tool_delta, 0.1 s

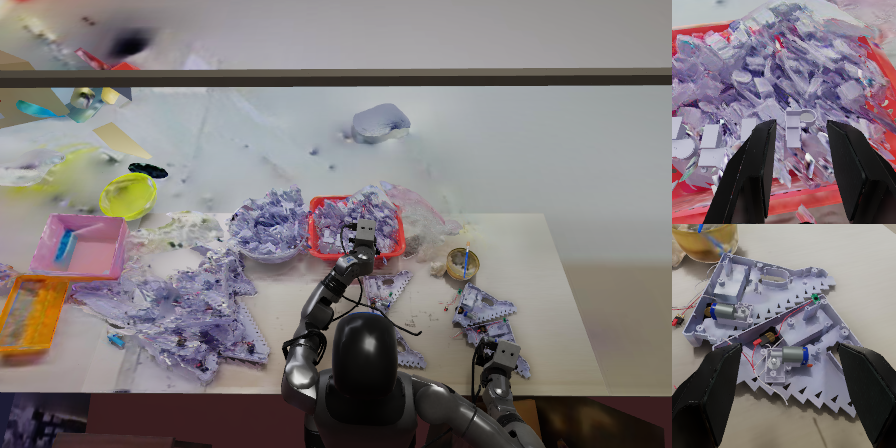R 418 1015 263, 31 46 83, 94 -1 -34, 58. L 81 952 568, 13 55 83, 99 0 -16, 30. Camera 1102, -1 84 54, 100 1 0

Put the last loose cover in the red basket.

done
